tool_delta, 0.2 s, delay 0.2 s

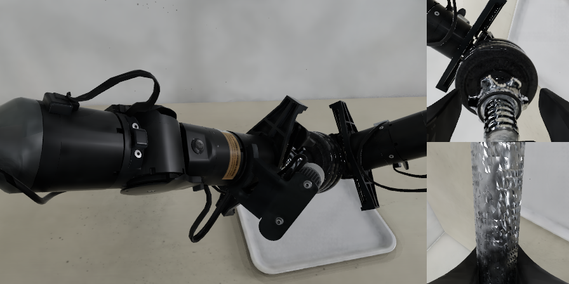R 158 352 336, -68 67 29, 17 54 -83, 21. L 96 284 277, 68 55 48, -49 83 -26, 75. Camera 487, -1 66 75, 100 2 0

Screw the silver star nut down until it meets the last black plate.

R493490496503498501479 L498497501499502234501
